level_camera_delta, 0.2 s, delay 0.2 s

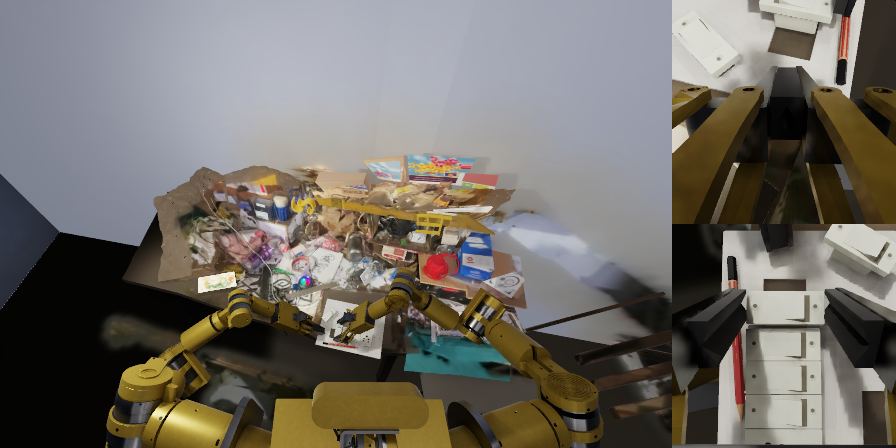R 24 1161 474, -46 88 10, 21 0 98, 55. L -45 1176 480, 67 74 2, 3 0 -100, 0. Camera 1198, 1 75 66, 100 -1 0

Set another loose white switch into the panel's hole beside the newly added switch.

R501504499500500500494 L500500500
